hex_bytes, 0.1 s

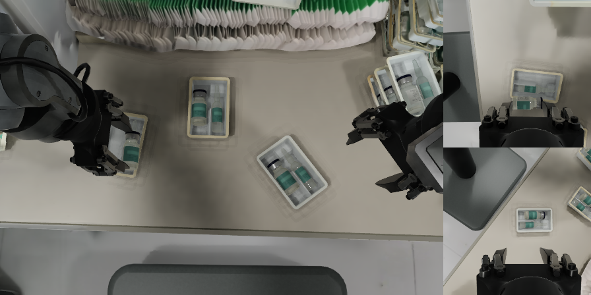R 169 578 122, -17 98 5, -58 -14 80, 60. L -138 650 156, 20 98 -1, 4 0 100, 51. Camera 714, -1 97 23, 100 1 0

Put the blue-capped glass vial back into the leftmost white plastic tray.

80080080080080080054B81D8137EF8247AC8618BA
